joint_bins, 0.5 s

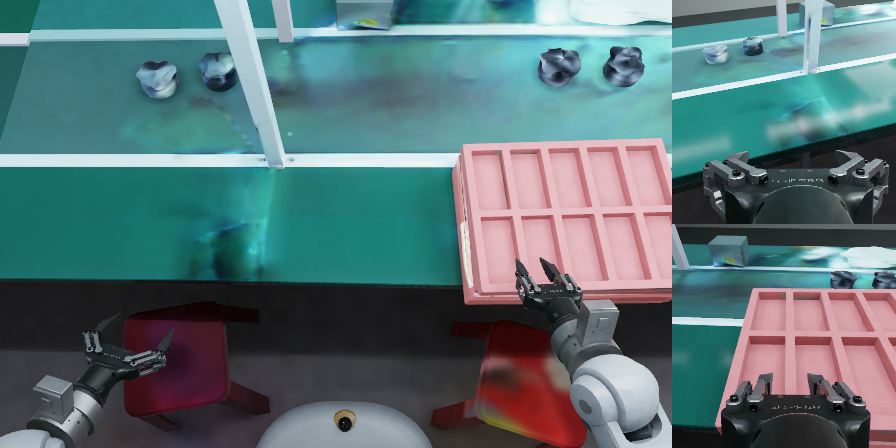R joints -107 42 49 133 60 -39 20, 412 -339 166, 79 4 -61, 5 -100 -1, 42. L joints 129 -70 -74 -135 -27 30 30, 298 353 152, 77 -19 -60, -26 -96 -3, 102. Camera 157 -12 1016, 36 3 -93, 2 -100 -3

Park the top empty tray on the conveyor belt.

127 104 120 126 151 148 148 101 128 128 128 128 128 128 128 255
